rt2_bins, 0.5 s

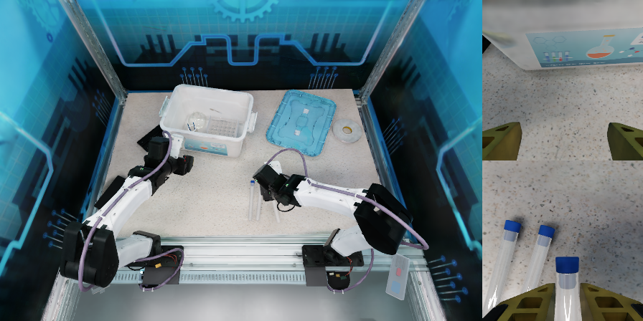R 232 -105 59, 48 9 -87, 17 -99 0, 14. L 320 227 132, 68 -16 -71, -23 -97 0, 58. Camera -165 2 959, 50 0 -87, 0 -100 0

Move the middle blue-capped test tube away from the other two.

0 135 94 160 140 120 85 233 128 128 128 128 128 128 97
